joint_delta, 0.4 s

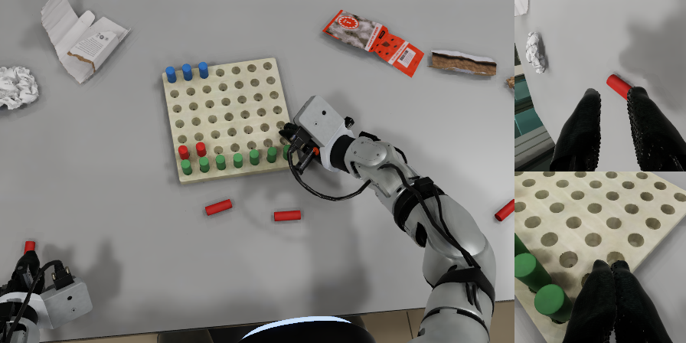R joints -44 -33 73 47 62 -4 22, 401 -61 23, 59 64 -50, 74 -67 1, 0. L joints -30 95 -96 -13 -9 12 30, 233 316 46, 78 0 -63, -63 -3 -78, 18. Camera 7 31 963, 34 -4 -94, -11 -99 0

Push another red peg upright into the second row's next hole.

R500499505496502517499500 L536493500617404300528499
